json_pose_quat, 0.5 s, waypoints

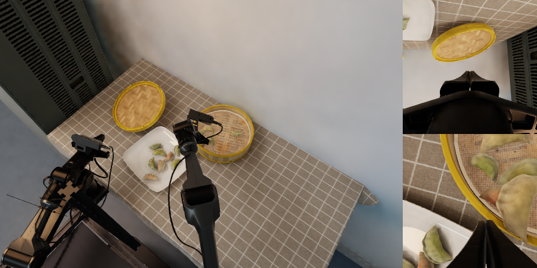R 397 76 108, 38 12 -92, 24 -97 -3, 0. L 163 352 160, 88 31 -35, -30 95 8, 0. Camera -40 -284 1061, 42 31 -85, 59 -81 0
{"right": {"position": [0.397, 0.076, 0.108], "rotation": [0.039, -0.972, -0.118, -0.200], "gripper": 0.000}, "left": {"position": [0.163, 0.352, 0.160], "rotation": [0.557, -0.105, 0.815, 0.118], "gripper": 0.000}}

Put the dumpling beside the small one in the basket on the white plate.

{"right": {"position": [0.418, 0.052, 0.118], "rotation": [0.008, -0.974, 0.011, -0.228], "gripper": 0.047}}
